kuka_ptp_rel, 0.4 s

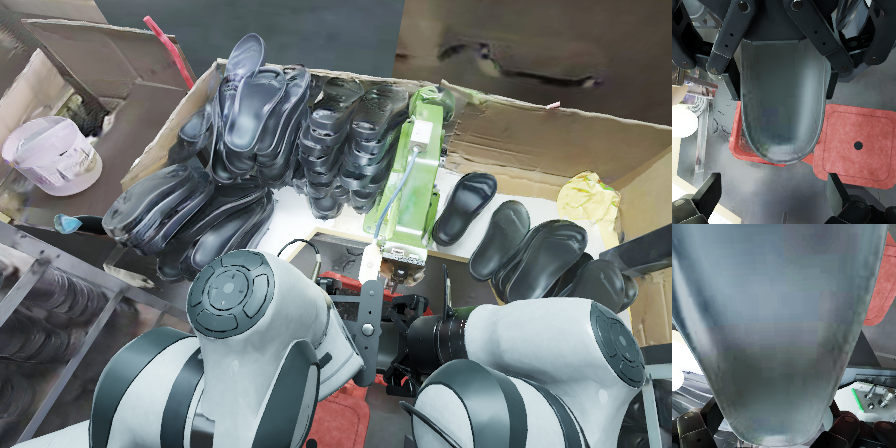R joints -7 -57 39 -158 63 106 86, 241 -43 306, -2 47 -88, -100 -5 -1, 80. L joints 28 -78 -52 -146 -64 84 87, 243 36 324, 6 -21 -98, -100 -4 -6, 89. Camera 175 19 923, 40 7 -91, 18 -98 0

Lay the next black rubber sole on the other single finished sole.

R: PTP_REL {A1 -2.57, A2 1.99, A3 -7.43, A4 -1.24, A5 -7.87, A6 -3.15, A7 -9.80}
R: GRIP(40.6)
L: PTP_REL {A1 0.43, A2 0.32, A3 5.20, A4 -2.09, A5 5.31, A6 -1.18, A7 3.87}
L: GRIP(88.7)
